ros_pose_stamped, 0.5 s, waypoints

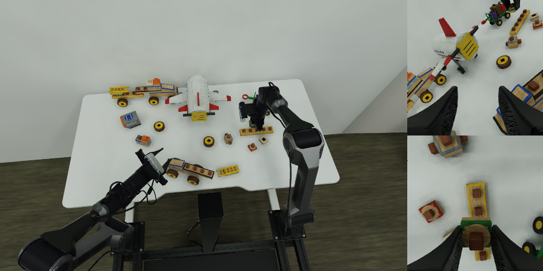R 421 -239 101, 8 6 -100, 99 -7 7, 31. L 245 144 192, 75 -57 -35, -66 -56 -50, 45. Camera -145 19 1007, 50 -3 -87, -7 -100 -1
right_pose: {position: {x: 0.4208, y: -0.2386, z: 0.1010}, orientation: {x: 0.731, y: 0.681, z: 0.049, w: 0.003}}
right_gripper: {position: 0.0305}
left_pose: {position: {x: 0.2446, y: 0.1436, z: 0.1923}, orientation: {x: 0.674, y: -0.467, z: 0.572, w: 0.024}}
left_gripper: {position: 0.0449}

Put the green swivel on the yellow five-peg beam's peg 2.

right_pose: {position: {x: 0.4300, y: -0.2849, z: 0.0725}, orientation: {x: 0.704, y: 0.710, z: 0.012, w: 0.000}}
right_gripper: {position: 0.0000}
left_pose: {position: {x: 0.2446, y: 0.1437, z: 0.1923}, orientation: {x: 0.674, y: -0.467, z: 0.572, w: 0.024}}
left_gripper: {position: 0.0460}
